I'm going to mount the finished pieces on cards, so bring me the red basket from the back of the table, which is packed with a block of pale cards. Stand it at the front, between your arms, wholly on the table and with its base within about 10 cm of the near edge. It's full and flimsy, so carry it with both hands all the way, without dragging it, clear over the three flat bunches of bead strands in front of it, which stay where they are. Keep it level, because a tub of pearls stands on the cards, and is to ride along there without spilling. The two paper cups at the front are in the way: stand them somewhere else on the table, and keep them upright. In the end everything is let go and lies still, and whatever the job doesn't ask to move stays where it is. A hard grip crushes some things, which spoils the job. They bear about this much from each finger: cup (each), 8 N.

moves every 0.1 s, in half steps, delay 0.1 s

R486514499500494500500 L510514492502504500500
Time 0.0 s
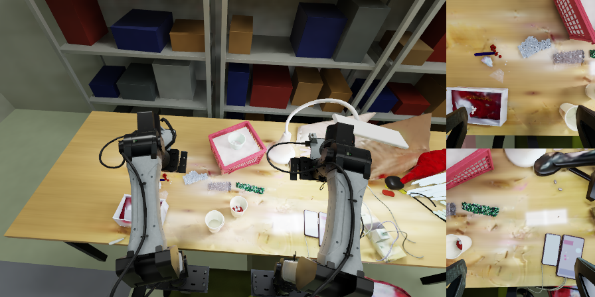C550 R570644344504589545600500492098 L458645350501590544600501495098

R472530497502488500500 L521528483502506500500
R446552493506476502500 L540550466506512500500
R425562488508466502500 L556558453510518500500
R405576483510458502500 L567574441512520497500
R397588483510452503500 L571584438512522497500
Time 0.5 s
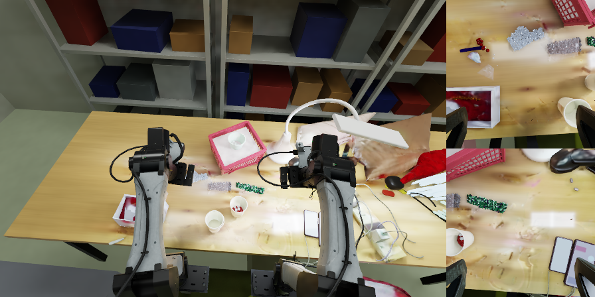C550 R560657343497588547600500507098 L466658343506589545599501485098

R393596479508452504500 L575592434510522496500
R393596479506452504500 L573594436510520496500
R393596479506450504500 L569594439510518496500
R395596479506450504500 L567594439508516496500
R401590479506454504500 L561588445508512498500
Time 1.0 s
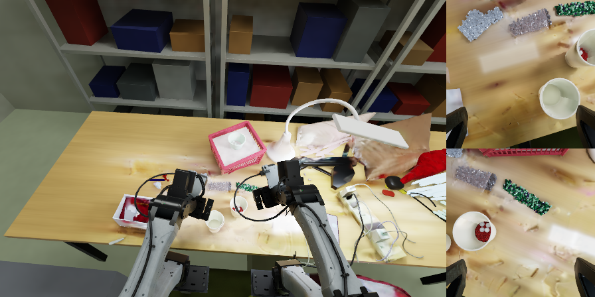C550 R538679340480585548592500539098 L484680328519586548593500463098

R407584481506456504500 L554584451508508498500
R427566482504464504500 L536564464508500498500
R443552483502472502500 L523548477508494498500
R465530490500482502500 L510520496508490498500
R480512493500488502500 L500504504506488498500
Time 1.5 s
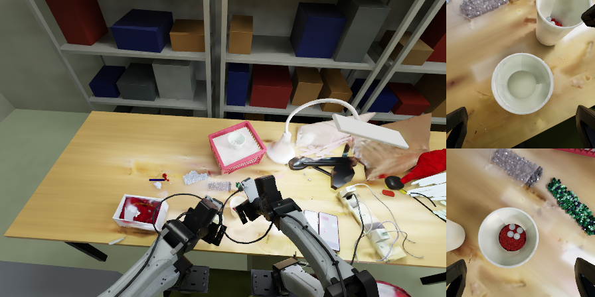C550 R525693337469584545582500558098 L494694318525584548588501453098

R490502497502492502500 L497494510506490498500
R490500498502494502500 L498494508506494498500
R490498497502494502500 L498494506504496498500
R490498498502494502500 L500496506504496498500
R492498498 L500496506
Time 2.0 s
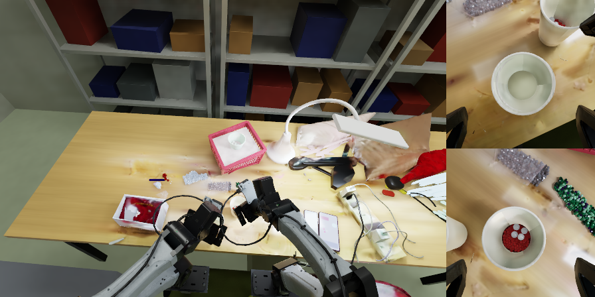C550 R524694337468583545581500559098 L493694319523583550590501456098

R496498498 L500498504
hold
hold
hold
hold
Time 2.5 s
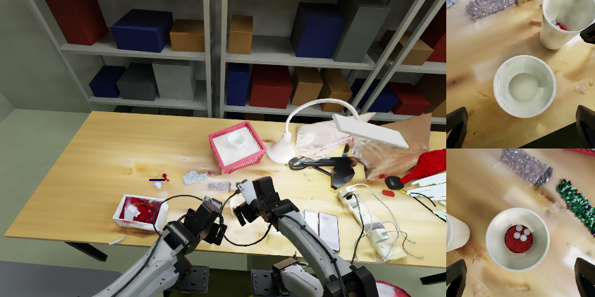C550 R523694337467583544580500560098 L493694319523583551590501457098

R494508504 L504510506
R491518510 L507520512
R487538515 L509540518
R485556519494502498500 L513554521
R485564519494504498500 L513562523494502504500
R487562519494506498500 L513562521494504504500
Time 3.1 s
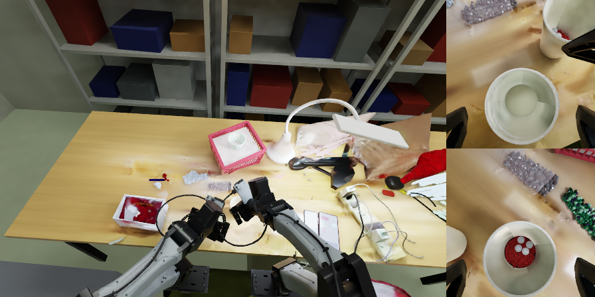C550 R519700341464581546578499563098 L497700325524581554591500459098

R495546510494508496500 L507544512494504504500
R498538508492508496495 L506534506494506504495
R499532512496508498495 L508530508496506502495
R502526510496508498495 L506522504496504500495
R506518502496508496495 L502516496494504502495
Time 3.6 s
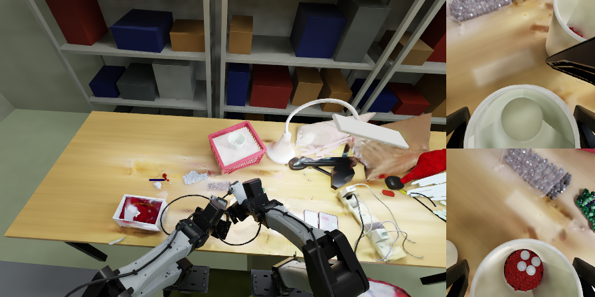C550 R516707343463582544577500563093 L498708328522582553591502459093

R508510502496508496495 L502508496496504500495
R508508504496508498495 L504504498496504498495
R508508504498508498495 L504504498496504498495
R508508504498508498495 L502504496496504500495
R508506504498508498495 L504502496498504500495
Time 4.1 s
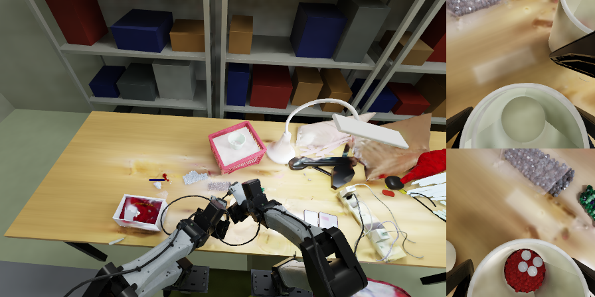C550 R516707343464582544578500563084 L498709328522583552591502458083

R506506502498506498495 L502500498498504500495
R504502502498502498495 L502500498498502500495
R502500500500500500495 L500500500498502500495
R500498500500500500495 L500500500500500500495
R500498500500500500495 L500498500500500500495
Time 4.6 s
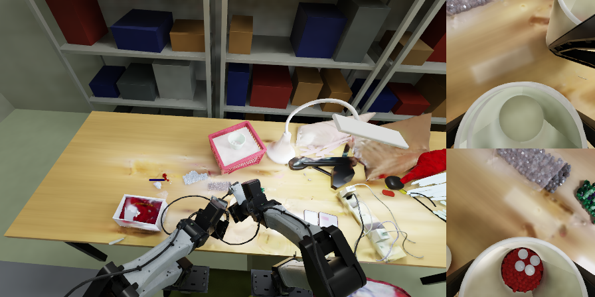C550 R517708343466583544579500561075 L498709327523583550590502457074

R500498500500500500495 L500498500500500500495
R500498500500500500495 L500498500500500500495
R500498500500500500495 L500498500500500500495
R500498500500500500495 L500498502500500500495
hold
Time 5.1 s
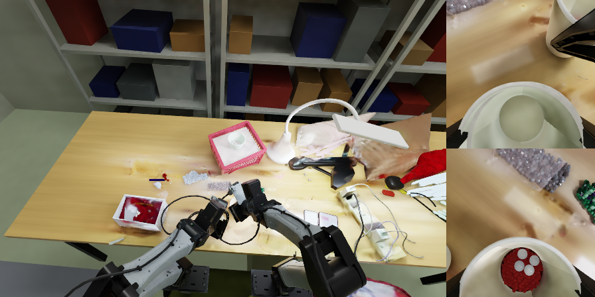C550 R517708343466583544580500561066 L498709327523583550590502457065

hold
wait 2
R500484502 L500484500
R500470502 L500470500
R496452508 L504456506
R491436518510500503500 L509444512508500496500
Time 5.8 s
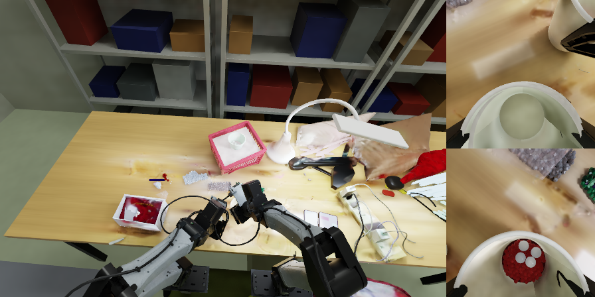C550 R518708341468586540580502561065 L497707326521585548590502457065

R489444523512500505500 L509456512508500494500
R491460522510500505500 L506472510506500496500
R493474516508500504500 L506486506
R493476514506500504500 L504488506
R493476516506500504500 L504488506
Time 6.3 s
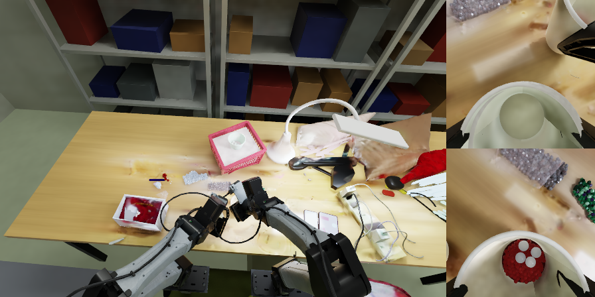C550 R518704341467585541580501561065 L498703327522584549590502457065

R493476516508500504500 L504488506
R493480514506500504500 L504490504
R496488508 L502494502
R496490506
R498494502
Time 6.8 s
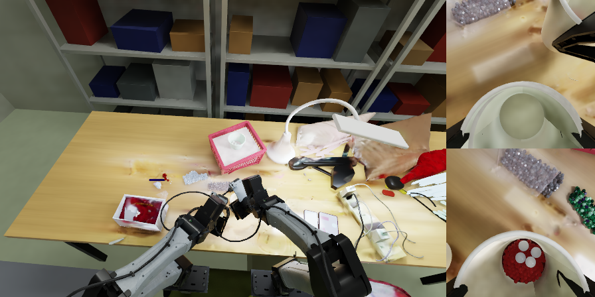C550 R517701343467584543580500561065 L498702327522584550590502457065

hold
hold
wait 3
R516500501502502500500 L488500503500496500500
R532500500502506500500 L476500503500492500500
R562502497500510498500 L456500508502488500500
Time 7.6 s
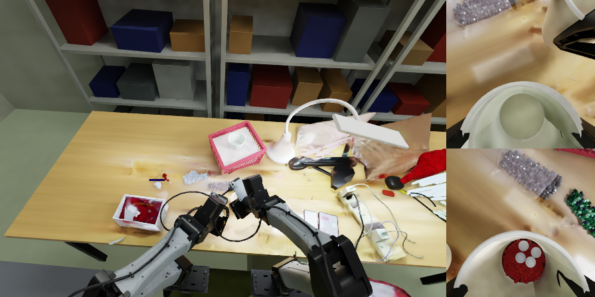C550 R519700344467582546581500559065 L497701328521583551591502459065

R586512490496512498500 L442504509500486500500
R605522479494512496500 L426510508498484502500
R611530470492510498500 L416518502496484502500
R610532466492508498500 L412522500496484502500
R607530469492508500500 L412526498494486502500
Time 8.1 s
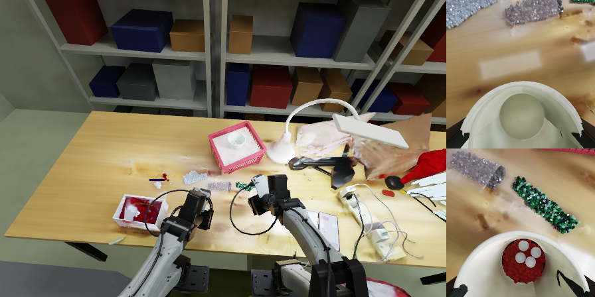C550 R542697346477581553591499542065 L480698333512581557598501479065

R601530469492506500500 L422528498492490502500
R599528469492504500500 L430528497492492502500
R581534474494500502500 L458544492492500500500
R565538481496498502500 L480554493492506500500
R529544489498492504500 L498558492494510498500
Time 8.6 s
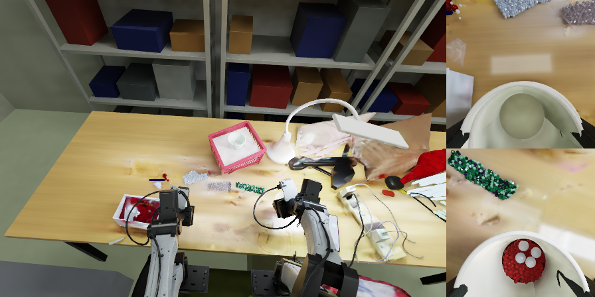C550 R565700343485583554596499529065 L465700334504581559600502491065

R503550490498490504500 L503556488492508498500
R485556485494488506500 L507548488494506498500
R481562475488492509500 L507544488494506498500
R483552475490494506500 L505538490494504498500
R483542475490494506500 L505534488494504498500
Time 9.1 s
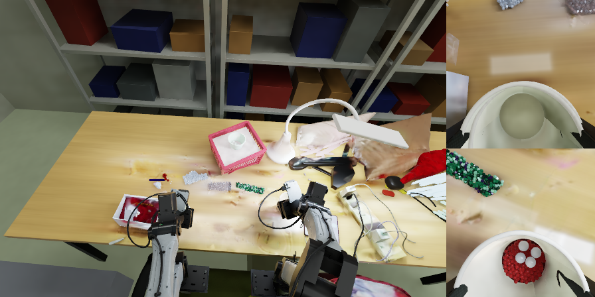C550 R568704345485581556595496531065 L465706334505582558599502488065

R485536475490494506500 L505530490494502498500
R485534477490494506500 L505526488496502498500
R485534477490494506500 L503524490
R485534477490494506500 L503526488494502498500
R487526481492496506500 L505524490494502498500
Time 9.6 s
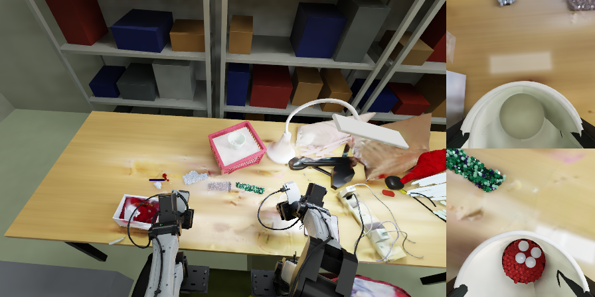C550 R567707343483583554595499532065 L465707334505582557599502488065

R491514488496498504533 L504518492496502498534
R496506494498498502533 L502510496498502498534
R498504496500500500516 L502506498500502498516
L500504498
hold
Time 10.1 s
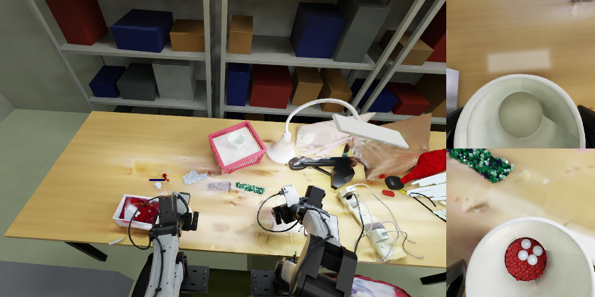C550 R566709342481583552594501533097 L465709333507583556599501487098

hold
R502498502
hold
hold
hold
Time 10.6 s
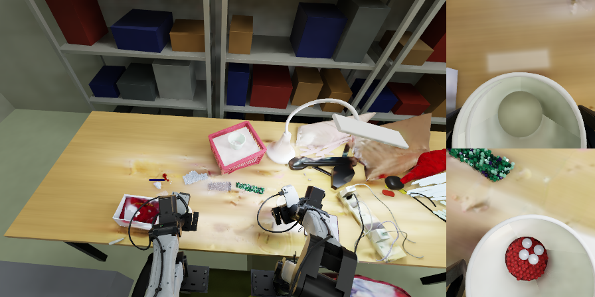C550 R566709342481583552594500533097 L465709333507583556599501487098

R502476500 L500478500
R502454500 L500458500
R502406508 L500416504
R509362528508500496500 L499372520508500502500
R505344562514500495500 L508350544510500503500
R498348584512500495500 L519350559510500503500
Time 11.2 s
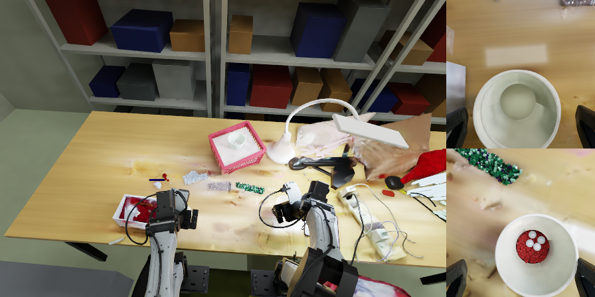C550 R565693342480584550594503533097 L466695333508584554599500486098

R482392615510502502488 L532386589512482499489
R473436638510504507488 L539424608512462495489
R465474648507508512485 L544462622512450493485
R463488652505510514491 L540478630514444493490
R462490656507510512487 L539486632514444495487
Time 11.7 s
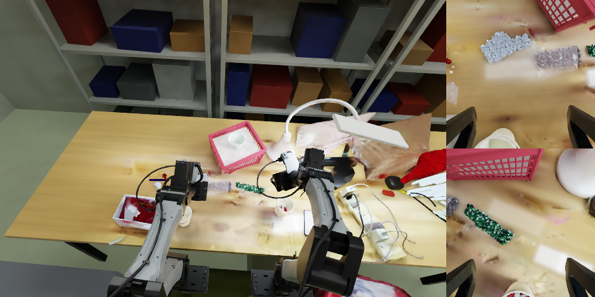C550 R559681369476579556593503536078 L479683355506580559600498493078

R462492656507508512491 L539482636516446495491
R462492656507508512488 L541482638518448495488
R462492658509508512492 L543480640520448495491
R462492654509508512488 L543480632520452495488
R459494646508506510492 L540480626520454495492
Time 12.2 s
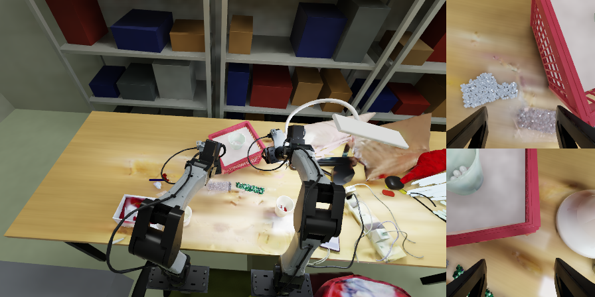C550 R552682401471574560594509534058 L491685383493577564598494518057

R466492620506506508493 L531478601520460497493
R473492593506504506500 L524478581518466497500
R483490557504504504500 L510476550514476499500
R490492531 L501478528510482502500
R489494515 L499480514508488502500
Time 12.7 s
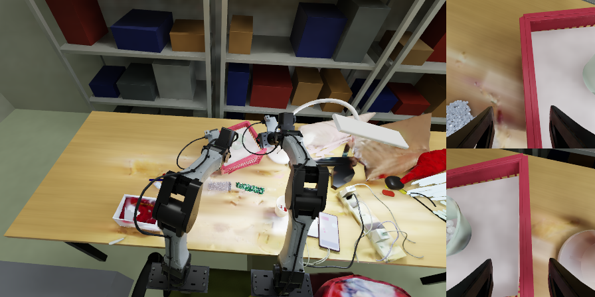C550 R549682417469571563594511533051 L496685397485573567594490532051

R489496513 L500482510506490504500
R489498511 L500486510506492504500
R489498511 L500486510506494504500
R492498508 L500490506504494502500
R496500506 L498494504
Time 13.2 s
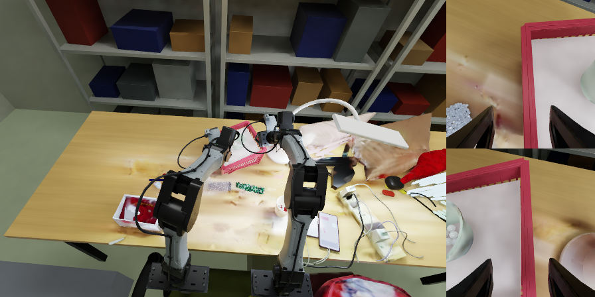C550 R547681418469571564594511533051 L496683399482571568593490534051

L500496502
hold
hold
hold
hold
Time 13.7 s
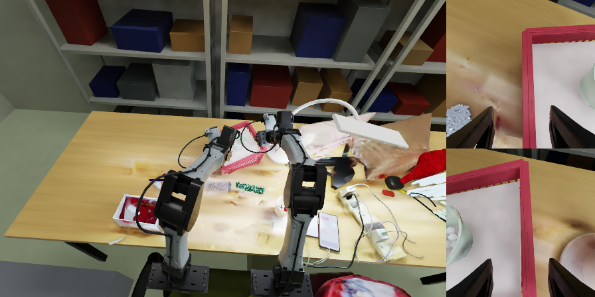C550 R547682419470571564594511532051 L495682399481571568593490536051

R497512512 L501512512
R491526524 L499524526
R486544541 L498542544
R483556553500498500500 L497550556500500500500
R488542545 L494538546
R492532536 L492532538
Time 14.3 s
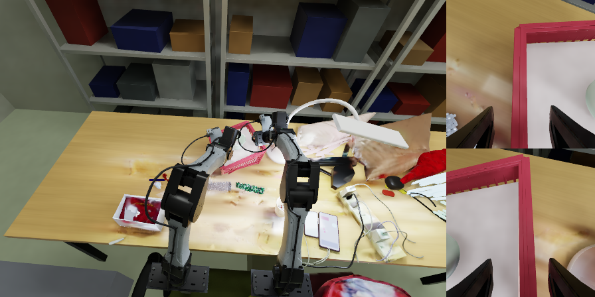C550 R544691426469572562594512533051 L496691406480571567592492537051

R494520536 L494522540502500498500
R495508528506500500493 L493514530502502498494
R497506516504498500493 L493512518502502498494
R500502506502500500489 L494504508502502498489
R500496506504500500491 L496502506500504500491
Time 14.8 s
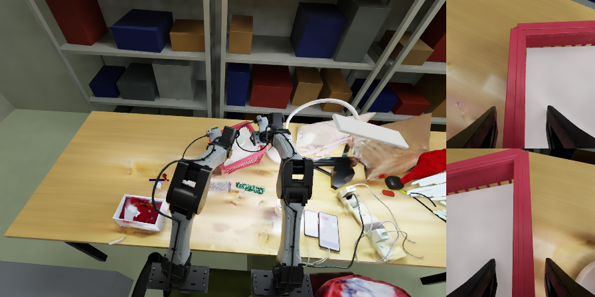C550 R543694430469572562593511534041 L496694410479571568592491538041

R500498504 L494504504
R500498504 L494504504
L496504504
L496504504
R500502500500500500464 L498502502500502498463
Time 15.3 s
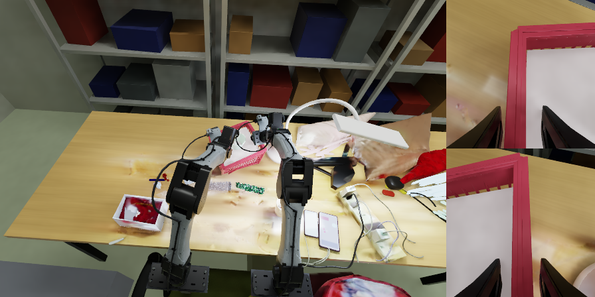C550 R543694431469571563594511534036 L496694411479571568592491537037

R500502498498500500464 L500502502500502498463
R500504498498500500488 L502502500500502498489
hold
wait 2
R498486498 L502486498
R498468498 L502468498
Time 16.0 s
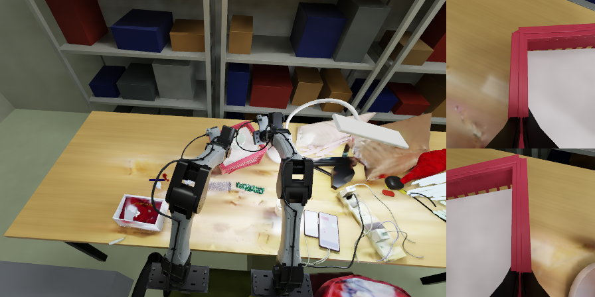C550 R544694431470571564594510533003 L496694411480571568593491537003

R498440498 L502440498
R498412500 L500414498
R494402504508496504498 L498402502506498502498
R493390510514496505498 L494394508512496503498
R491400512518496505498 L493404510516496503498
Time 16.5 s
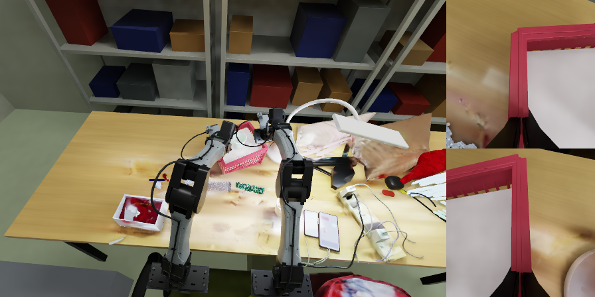C550 R545689429472576558594512531003 L496689410482576563593492536003

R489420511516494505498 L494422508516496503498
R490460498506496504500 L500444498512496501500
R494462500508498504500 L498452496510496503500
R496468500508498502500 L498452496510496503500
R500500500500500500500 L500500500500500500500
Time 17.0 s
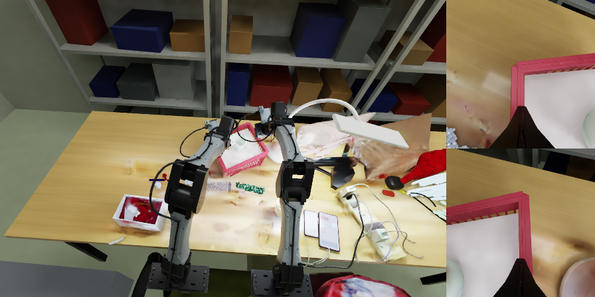C550 R544682431469573561594511533000 L495685412481574565593491536000

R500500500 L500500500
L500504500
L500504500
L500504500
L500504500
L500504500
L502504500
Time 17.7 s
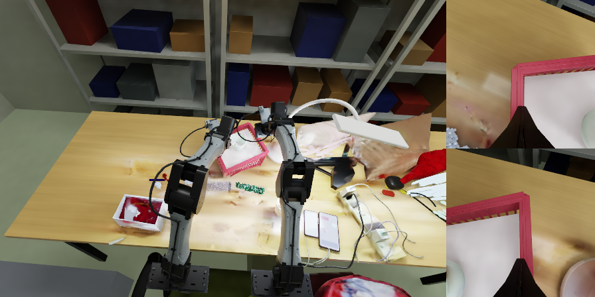C550 R544682431469573561594511533000 L495684412481573565593491536000

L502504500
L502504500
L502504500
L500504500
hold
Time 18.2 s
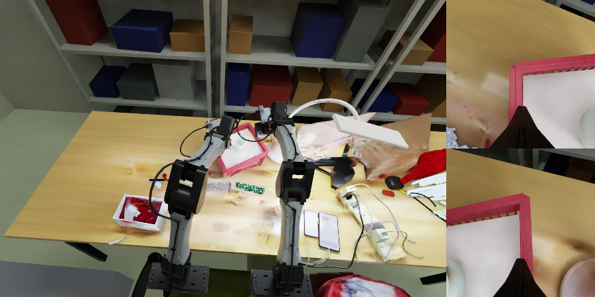C550 R544682431469573561594511533000 L496684412482574565593491536000

R508504504504500500540 L496504498504498502540
R512504505506498502540 L494504496508496504540
R512506503504498502533 L492506496506496504532
R510514494498498502511 L485508489502494506511
R507526488498498502505 L489510489502494506505
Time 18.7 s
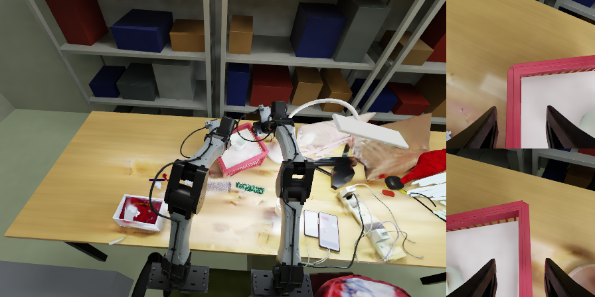C550 R544681433469571564593510534049 L496685412483572567593489536049

R507538484 L493520484502494504500
R509552472 L499536476502496504500
R510542469 L505546472
R510522469 L507542470
R511510473 L503530474502494502500
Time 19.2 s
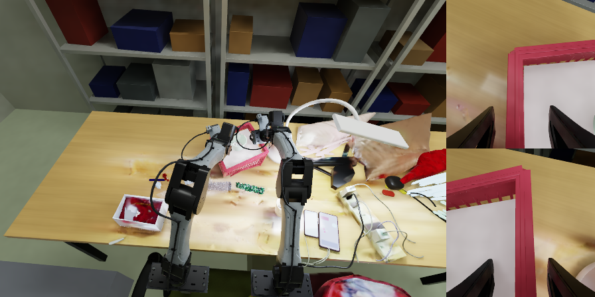C550 R543695430468572562593512534049 L497693410482573566593491535049

R511498477504500500495 L497516480504492502495
R511500481500500500495 L493506486504492502495
R513498483498500500489 L491500488504494502489
R513500485498500500491 L492498490504494502491
R515500485498500498495 L491498488504494502500
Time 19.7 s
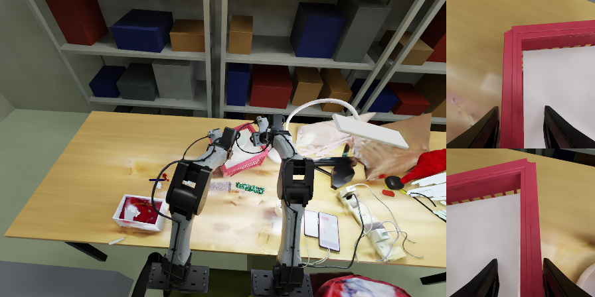C550 R543694429467570563593512535037 L498695409482572567593491535037

R517500485 L491498488504494502500
R515500487 L491498488502494502500
R514500491 L492498490
R510500496500500498464 L496498494502496502463
R506500498500500498464 L498498496502498500463
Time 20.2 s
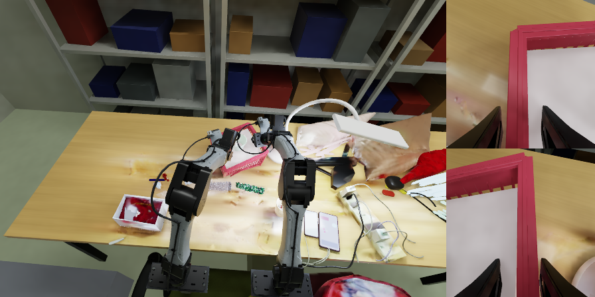C550 R544694427467571563593512535013 L497695408480571567593491537012

R504502498500500500488 L498502498500498500489
R496502498
R496502498
R496502498
R496486498 L498484502
R498470498 L498468502
R498440500 L498438504
R496410502 L498412508
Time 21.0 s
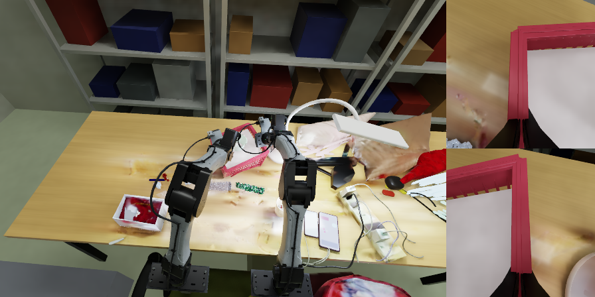C550 R545694427469572562593511534003 L498694406480572566592491537003

R495398510508500502498 L499404512508500500498
R491388520516498501498 L497398522514500501498
R487398527520496503498 L493410526518498501498
R485414527520496503498 L493426524518498503498
R483430523518496503498 L491440520516496503498
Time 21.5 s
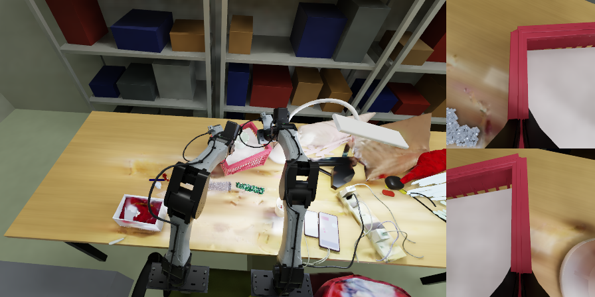C550 R547687425470576558594512532003 L499686405482576563593492536003

R483436521516496503498 L491444518514496503498
R485436521516496503498 L491444518514496503498
R485436523518496503498 L491444520516496503498
R485444521516496503498 L491454516514496503498
R489460515512496503498 L491468510510496502498
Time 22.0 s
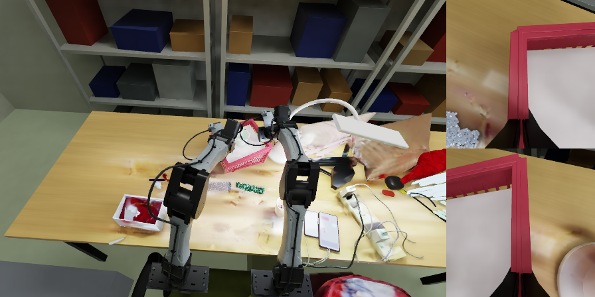C550 R547683426470574560594512533003 L499682406481573565593492536003

R490472508508498502498 L492480508506498502498
R492484504 L494490504
R494490502 L496496504
R496492502 L496498502
R496492502 L496498502
R496494500 L496500502
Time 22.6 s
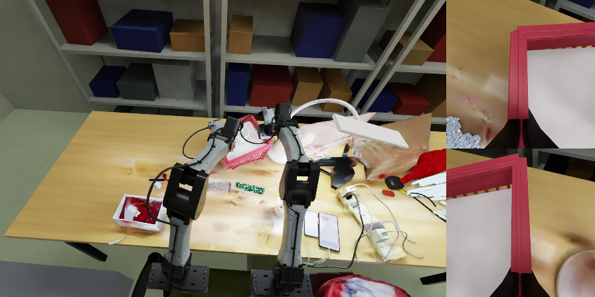C550 R546680427469572562594512533003 L498680407480571567593492536003

R496494500
R496496500
R498496500
R498496500
hold
R499498482502502498498 L497502488500502498498
R500498464502506498498 L495502478500506498498
R500502428498512498498 L492506452498514498498
R501506398496518498498 L491510434496520498498
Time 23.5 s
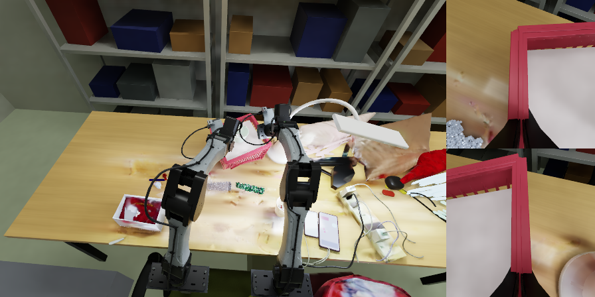C550 R545678424469569566594512531003 L497678405481569569594492534003

R504512372494524496498 L490514418494526496498
R505516356492528496498 L492520410494530496498
R504520346492530496498 L493524404492532496498
R504526344490532498498 L493528404492534498498
R502530344490532498498 L495530404492534498498
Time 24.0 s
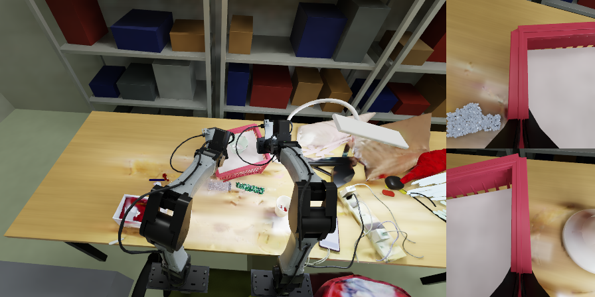C550 R545675398482568571598511514003 L493675388494569572598491517003

R500532346490530498498 L495532404490532498498
R500534344490526500498 L497534394490528500498
R498536342490522500498 L496536386490524500498
R494540340490520498498 L496540376488520501498
R496542342488518499498 L498542376488518501498
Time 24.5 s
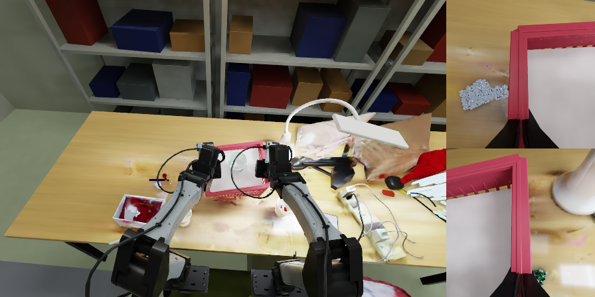C550 R543672367494567574599511498003 L490673366507568573600490500003

R496546346488518499498 L498546380488518501498
R496550348490520498498 L498550384488518501498
R499582390490514498498 L500580414488514501498
R503610432490510498498 L503608446488508503498
R506618466484506497498 L505616472486502503498
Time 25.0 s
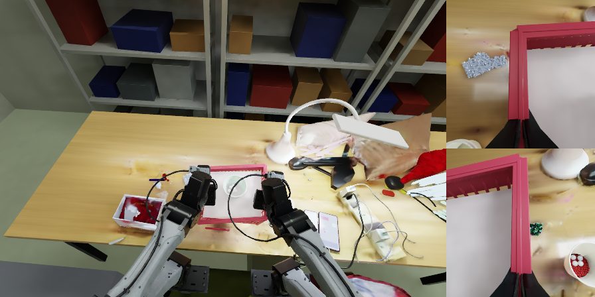C550 R541676342500565576599512490003 L489677345515566574599489490003

R507612476482504497498 L505608482484500503498
R505586484486502497498 L503588488486500503498
R503574486488502499498 L502576490486500503498
R503570486486502499498 L501570488486500503498
R503570486486502499498 L501570488486500503498
